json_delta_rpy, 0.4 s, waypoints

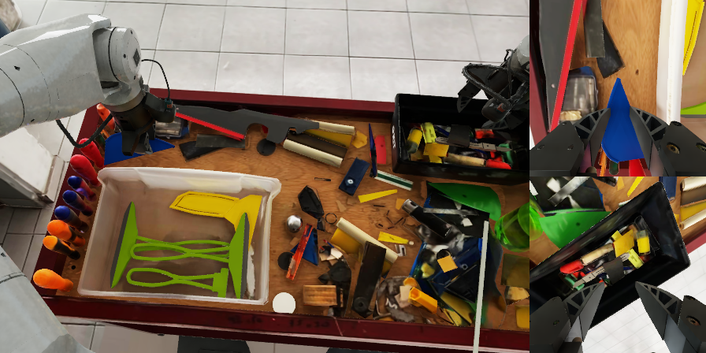R 546 -294 127, 12 5 -99, 55 83 11, 51. L 467 349 55, 0 -1 -100, -100 -1 0, 38. Camera 87 79 745, 42 4 -90, 8 -100 0

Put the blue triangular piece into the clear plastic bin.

{"right": {"position": {"x": 0.0, "y": -0.1, "z": -0.1}, "grip": 0.57}, "left": {"position": {"x": 1.3, "y": -0.3, "z": 39.7}, "rotation": {"roll": 0.1, "pitch": -0.2, "yaw": -0.1}, "grip": 0.35}}
